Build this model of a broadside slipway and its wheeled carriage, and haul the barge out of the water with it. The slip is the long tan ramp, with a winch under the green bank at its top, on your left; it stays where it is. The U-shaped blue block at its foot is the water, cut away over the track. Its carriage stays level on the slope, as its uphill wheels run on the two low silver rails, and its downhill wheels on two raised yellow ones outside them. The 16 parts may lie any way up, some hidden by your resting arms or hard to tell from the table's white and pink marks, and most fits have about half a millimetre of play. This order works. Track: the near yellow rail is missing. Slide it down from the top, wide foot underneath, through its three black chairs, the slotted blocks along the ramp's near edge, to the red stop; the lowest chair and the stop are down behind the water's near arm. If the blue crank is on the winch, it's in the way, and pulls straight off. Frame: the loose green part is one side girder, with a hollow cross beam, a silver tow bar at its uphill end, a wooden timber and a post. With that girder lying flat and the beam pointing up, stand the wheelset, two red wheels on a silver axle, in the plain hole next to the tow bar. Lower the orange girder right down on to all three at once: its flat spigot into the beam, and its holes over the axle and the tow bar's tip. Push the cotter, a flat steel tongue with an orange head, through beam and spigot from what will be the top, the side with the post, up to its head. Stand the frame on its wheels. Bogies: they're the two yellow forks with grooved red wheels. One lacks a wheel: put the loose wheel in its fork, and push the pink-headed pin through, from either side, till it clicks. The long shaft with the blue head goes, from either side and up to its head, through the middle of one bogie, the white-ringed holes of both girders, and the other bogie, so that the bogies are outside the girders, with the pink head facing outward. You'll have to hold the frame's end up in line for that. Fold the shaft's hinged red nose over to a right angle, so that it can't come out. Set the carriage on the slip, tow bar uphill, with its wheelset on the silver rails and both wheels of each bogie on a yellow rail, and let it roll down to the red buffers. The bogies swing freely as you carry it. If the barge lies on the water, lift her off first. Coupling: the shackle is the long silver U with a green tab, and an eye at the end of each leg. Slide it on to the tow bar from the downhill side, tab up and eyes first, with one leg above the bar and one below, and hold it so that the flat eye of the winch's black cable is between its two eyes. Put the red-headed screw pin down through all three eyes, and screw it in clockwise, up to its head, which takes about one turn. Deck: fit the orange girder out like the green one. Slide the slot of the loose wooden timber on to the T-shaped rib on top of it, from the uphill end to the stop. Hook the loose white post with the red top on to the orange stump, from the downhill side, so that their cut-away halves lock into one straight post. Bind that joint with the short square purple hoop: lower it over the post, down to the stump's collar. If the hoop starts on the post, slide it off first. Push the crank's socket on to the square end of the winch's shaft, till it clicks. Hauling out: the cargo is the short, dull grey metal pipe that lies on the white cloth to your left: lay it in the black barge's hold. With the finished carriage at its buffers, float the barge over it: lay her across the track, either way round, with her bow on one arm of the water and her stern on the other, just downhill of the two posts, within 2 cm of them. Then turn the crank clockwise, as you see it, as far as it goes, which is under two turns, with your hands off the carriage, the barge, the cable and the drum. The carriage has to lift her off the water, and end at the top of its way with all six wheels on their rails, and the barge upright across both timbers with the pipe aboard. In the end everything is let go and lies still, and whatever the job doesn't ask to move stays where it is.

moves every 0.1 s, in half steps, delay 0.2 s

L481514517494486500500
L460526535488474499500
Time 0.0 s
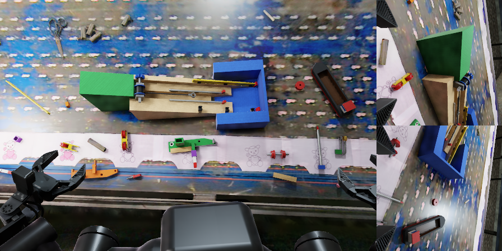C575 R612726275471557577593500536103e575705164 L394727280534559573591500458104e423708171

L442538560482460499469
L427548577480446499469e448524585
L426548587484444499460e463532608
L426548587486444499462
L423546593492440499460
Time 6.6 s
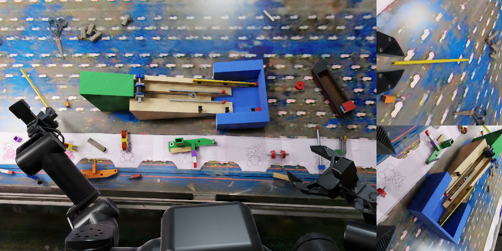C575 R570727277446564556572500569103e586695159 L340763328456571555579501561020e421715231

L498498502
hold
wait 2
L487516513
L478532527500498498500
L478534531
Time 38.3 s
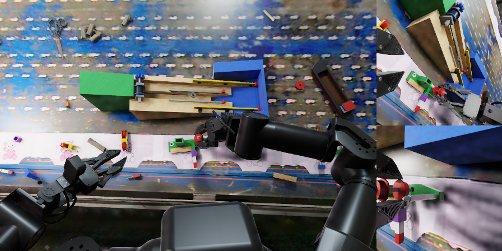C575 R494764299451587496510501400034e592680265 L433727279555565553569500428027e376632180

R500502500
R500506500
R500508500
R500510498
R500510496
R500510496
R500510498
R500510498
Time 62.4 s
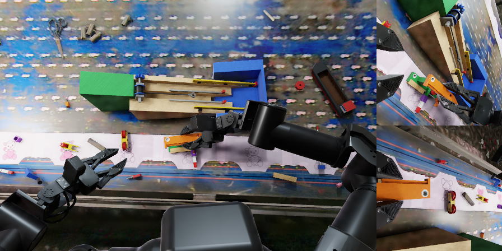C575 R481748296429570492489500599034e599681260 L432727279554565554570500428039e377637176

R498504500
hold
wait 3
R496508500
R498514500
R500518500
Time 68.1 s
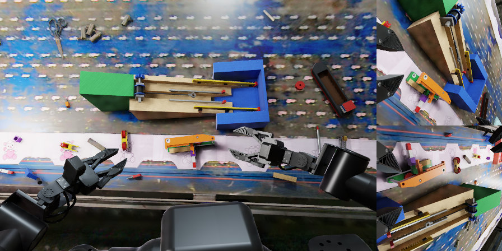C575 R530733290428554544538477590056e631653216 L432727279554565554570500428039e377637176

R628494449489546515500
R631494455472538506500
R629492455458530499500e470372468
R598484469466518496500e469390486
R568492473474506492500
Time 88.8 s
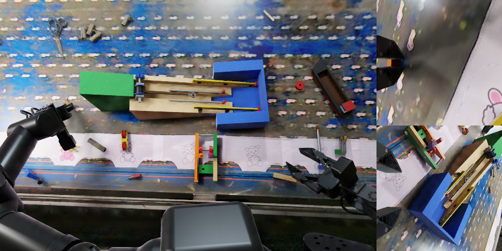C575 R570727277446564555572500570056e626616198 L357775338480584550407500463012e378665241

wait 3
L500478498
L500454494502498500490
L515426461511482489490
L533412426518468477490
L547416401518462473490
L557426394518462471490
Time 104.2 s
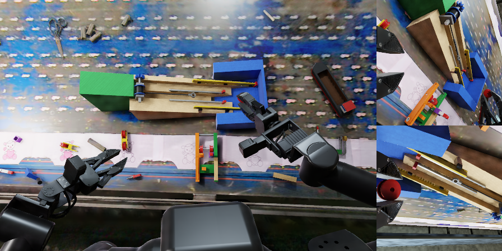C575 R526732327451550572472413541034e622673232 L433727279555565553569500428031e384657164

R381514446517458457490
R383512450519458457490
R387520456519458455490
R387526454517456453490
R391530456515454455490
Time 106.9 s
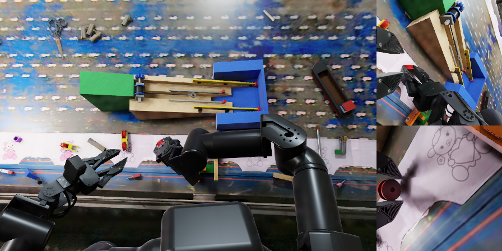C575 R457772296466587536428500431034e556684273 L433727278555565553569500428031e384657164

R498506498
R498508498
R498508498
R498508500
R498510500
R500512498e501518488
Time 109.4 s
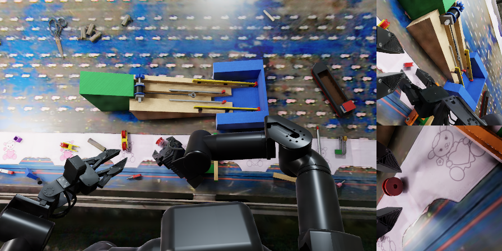C575 R459766293465586537428501430056e559685272 L433727278555565553569500428031e384657164

R500492502
R500498504e500508496
hold
hold
hold
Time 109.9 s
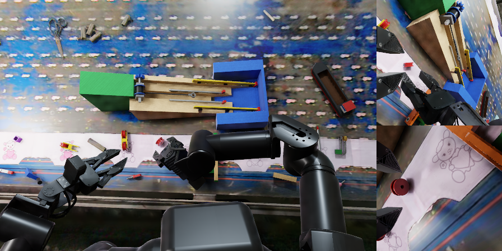C575 R460764292465586537429501430056e563685272 L433727278555565553569500428031e384657165

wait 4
R511492487497512510500 L472514506499506510500
R520484471495524520500 L443526512499514522500
R540482449488536531489 L406540524496526536505
R550478439483544541489 L386550528495536542505
R564484436479546543483 L375556534495540544506
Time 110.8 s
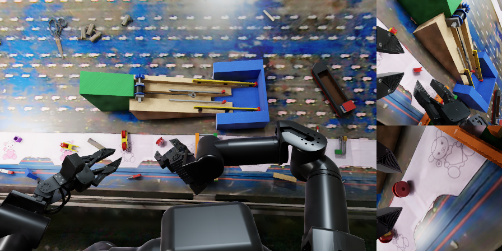C575 R464760289460582541419489442054e573690265 L423732280550573546561508421032e380656171

R568488439477546543488 L378558532491540541500
R570490443477544543484 L380556532489542539500
R570492445475544542488e595516374 L377556534487542539500e471500600
R570494451473542540492e584502379 L375558534485544537500
R569496455473540538500 L379556536486546533500
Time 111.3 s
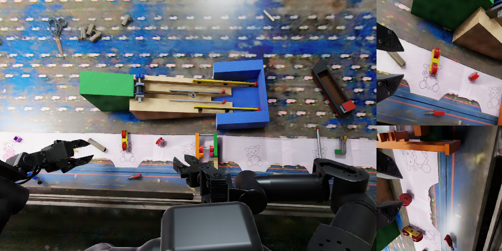C575 R481755278448571547416449483032e599697241 L391747287532592523522517404038e371653194

R573496459473540538500 L377556534484546531500
R575498457469542540500 L376558530480546529500
R579498459467544538500 L404546524482536523500
R581498461467544536500 L431534519487526517500
R581498463467542536500 L467520508491514507500
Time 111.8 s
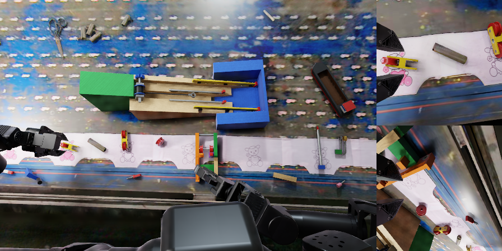C575 R499753269442563552442424527029e616691218 L361760294512599501480504402038e370653222

R581498465468544534500 L488510501496504504500
R582496470468546532500
R580496469466546532500
R584496474468546530500
R582494478470548528500
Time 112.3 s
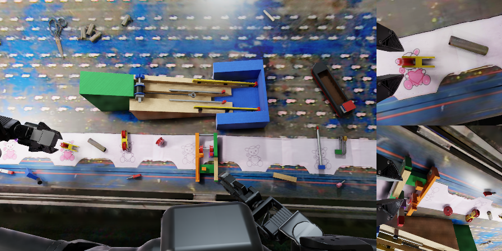C575 R519753261444561557487426566029e627673208 L357762295509600497474500403038e372654232

R582498478470550526500
R582498480472550526500
R585500482472552524500
R589504482473552520500
R588504480475554520500
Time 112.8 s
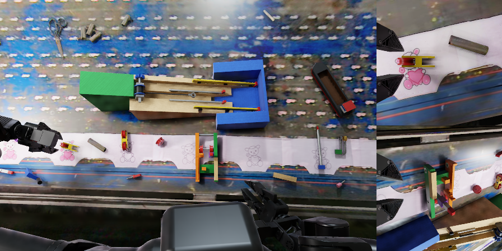C575 R540752255456564563539451578029e632654208 L357762295509600497474500403038e372654232

R588506480477556518500
R588508480477558516500
R588508480479560517500e499476514
R588510480483562515500e499488514
R586514474483562513500
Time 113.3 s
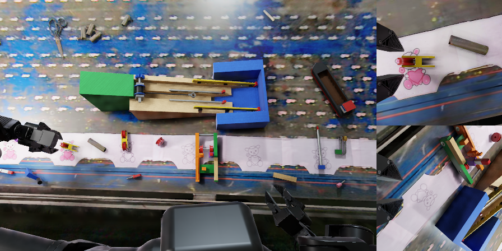C575 R562752252478571567582476552029e632643209 L357762295509600497474500403038e372654232

R584512478487562511500
R585512482491564509500
R583514484493564508500
R581516483497564508500
R579516489504566506500
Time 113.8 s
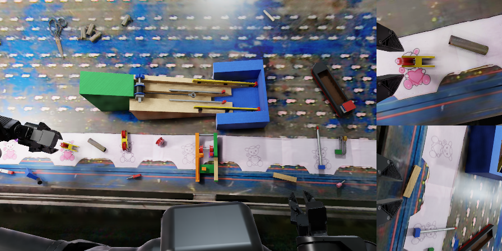C575 R585755248509576564599488499029e632645209 L357762295509600497474500403038e372654232

R579520491504566502500
R576522499510564501500
R576522507516564501500
R571530517518564499500
R566534527522562496500
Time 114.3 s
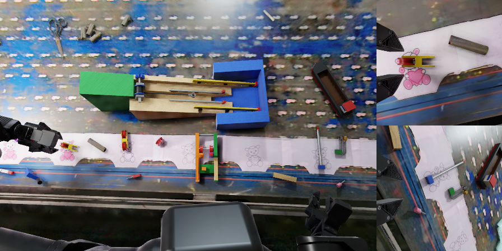C575 R607760246543573553582493443029e631658205 L357762295509600497474500403038e372654232

R544528531520546495500
R526524528516532495500
R511512517508516499500e485536483
R500506506502506500500
R498504494
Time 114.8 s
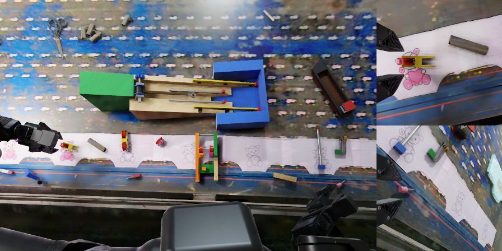C575 R618765252564564544556501417029e627673202 L357762295509600497474500403038e372654232

R496504496
R498502498
hold
hold
R498502498
R498502498
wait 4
L506522502
L510546503498498500500
L508554497
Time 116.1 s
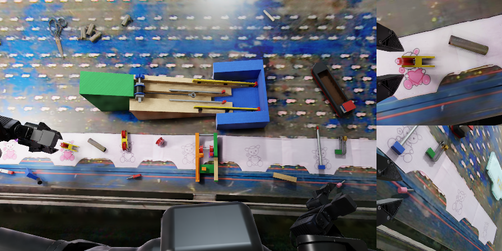C575 R618766252564564543555500417029e626675200 L358763296509600498474500403038e373655234

L504552494
L502538494
L502526494
L500512496
L500504498
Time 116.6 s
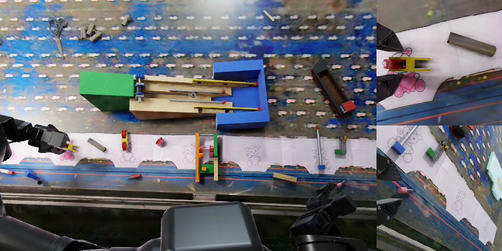C575 R618766252564564543555500417029e626675200 L359774295509600497475499403038e375658239

L500500500498500500472
L502498500500500500472
L502498500500500500479
L500498498500500500488
L498498500500498500488
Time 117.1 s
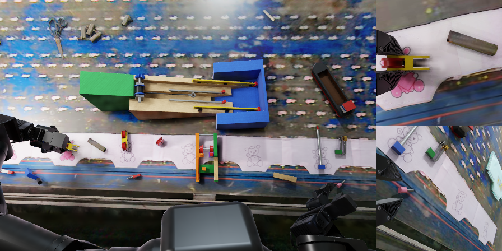C575 R618766252564564543555500417029e626675200 L359774295509600496475498403023e376659240

L498498500500498500488
hold
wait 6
R513516509 L500478500
R527534518500502500500 L500456500
R532532524 L498466506
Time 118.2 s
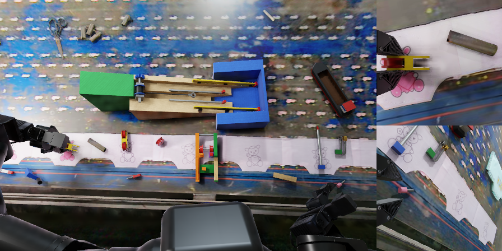C575 R618767252564564542555500417029e626675200 L359773294509599495475497403023e375658239

R530526524 L499484510
R523518520 L502498504
R515510513
R507504511
R504500506
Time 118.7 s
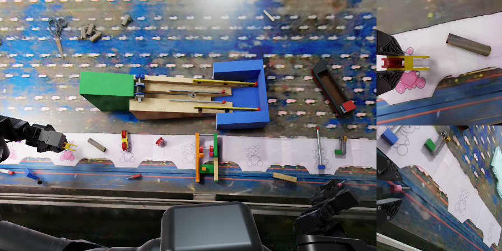C575 R625774256564564542554500416029e625677201 L359769295509600496476498403023e374656236

R502498506502500500471
R502498504502500500471
R502500502500500500480
R500500502500500500489
R500500502500500500489
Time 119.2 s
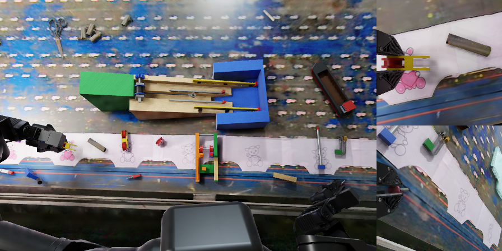C575 R625774256564564542554500416012e626676201 L359769295509600496475498403023e373656232

R500500502500500500489
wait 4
R498478500 L520476499512492499490
R496458498500498500490 L540454499526484498490
R467434482496482504490 L576438499541474493490
R469456478496484504490 L562456500530480494490
R454456463492478505490 L585454494537476490490
R416448468489466507490 L608458497549464487490
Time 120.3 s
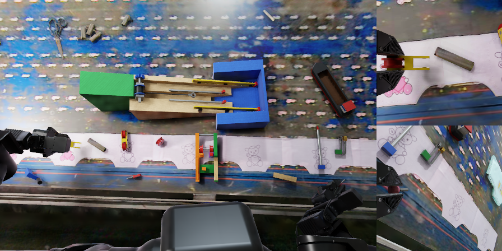C575 R620765255560566545560500420012e628669202 L370761295509598517489518402023e369654211

R390450466487460509490 L641464484551462481490
R379462480489460509490 L646480478540458475490
R377468486489460507490 L650490476532456468490
R374474497493460508490 L650500480508454464490
R373478503495460508490 L654506480487456461490e501566546
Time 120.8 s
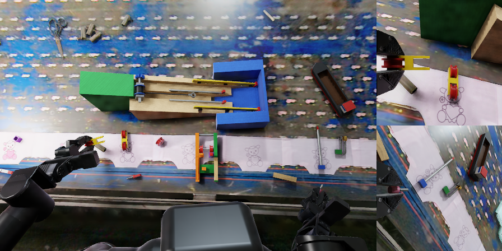C575 R592754250537574557584500445012e631662203 L400753295508581558529554421023e372658191

R369482509497460508490 L654500499470464470490e491572626
R367484517499460508490 L654500510458470475490
R366486523503460508490e484548473 L645512514447472482490e573680689
R368486527506460506490e478556468 L664532501431468483490e605682730
R372492521504460506490 L676532502433476481490e604648736
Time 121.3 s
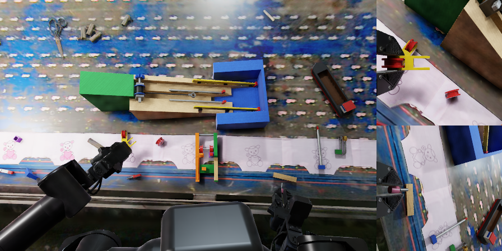C575 R558750253510576564598504481012e628669201 L424759289509589544565529429023e374673203

R370494527506460506490 L688522507437492482490e602614736
R369494539512460507490 L669494518455508487490e580566708
R369494543512460507490 L632474527470518492490e555524668
R373500543512462505490e441588506 L582466532486516497490e528492618
R372500547516462507490e435586512 L532474534500508500490
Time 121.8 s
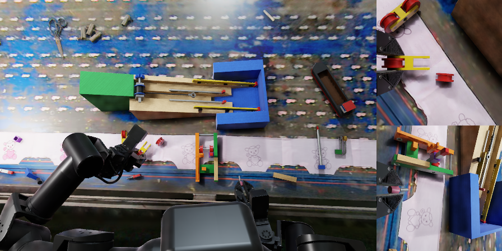C575 R525750258482573565598508519012e619686199 L444768285513598516577500436023e383690222

R376504550518464507490 L505490518
R378508552518464505490
R378512556518462505490 Le485470513
R381516562520462505490 Le481462515
R391524573522464503490e436542556 L492498499
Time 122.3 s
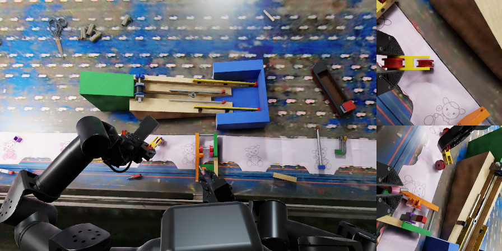C575 R492752269454563563584508553012e604704206 L449764290514598515575500434023e385688234

R397532577524466506490e436534556
R429530567518476505490
R456528551512482501490 Le491478511
R480514529508490501490 Le491478511
R493502512 L496498502
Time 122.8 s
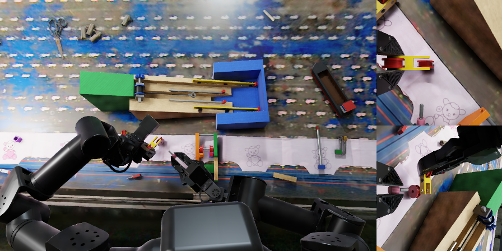C575 R470759285436551557567501574012e592712218 L449764289514598515575500434023e383684236

hold
hold
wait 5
L502510498
L504518498500502496490
L504514496
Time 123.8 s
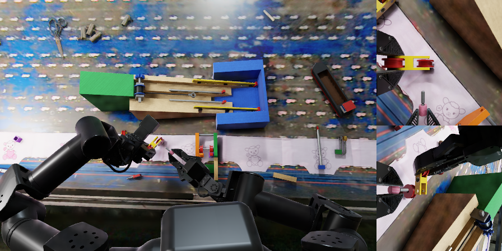C575 R469759286435550557566500575012e591712221 L448765290514598515575500433023e382681236

L498504496
hold
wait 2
L498504500
L500506500
L500508498
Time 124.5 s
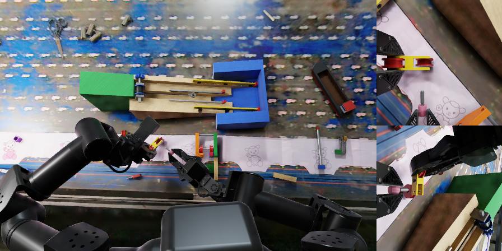C575 R469759286435550557566500575012e591712221 L449767290515598515574499433023e382682236

L500510498
L500510498
L500500500
L500500500500500500490
hold
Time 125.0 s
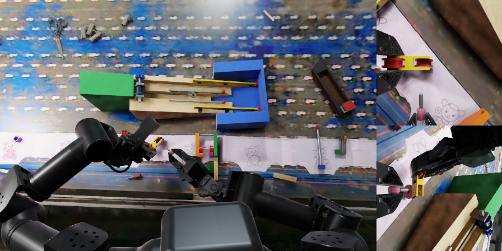C575 R469759286435550557566500575012e591712221 L448767290515598516574499433023e382682236

hold
L500502498
L500504496
L500508496
L498508496
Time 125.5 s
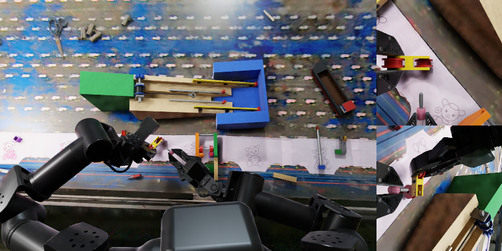C575 R469759286435550557566500575012e591712221 L449768290515597516574499433023e382682236

L500508498e496490504
L500508498e496490506
L496508502
L498508502
L498508502
